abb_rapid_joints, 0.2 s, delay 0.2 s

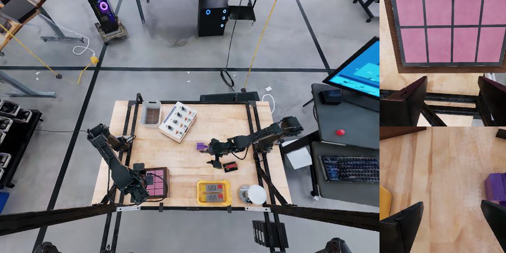R joints 13 86 41 -5 1 15, -75 -95 83, -12 61 -78, 99 2 -13, 69. L joints -50 97 86 -79 -1 -55, -239 271 173, 1 -1 -100, -100 -8 -1, 58. Camera -296 20 1054, 40 0 -91, 1 -100 0
T_ROB_R: MoveAbsJ [13.1,86.2,41.0,-5.1,1.0,15.2], vmax, fine, tool0;
T_ROB_R: g_MoveTo 69.4;
T_ROB_L: MoveAbsJ [-49.8,97.3,86.2,-79.0,-0.6,-55.1], vmax, fine, tool0;
T_ROB_L: g_MoveTo 58.3;

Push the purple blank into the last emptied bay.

T_ROB_R: MoveAbsJ [3.3,78.3,22.5,16.1,-0.4,5.7], vmax, fine, tool0;
T_ROB_R: g_MoveTo 70.2;
T_ROB_L: g_MoveTo 59.2;
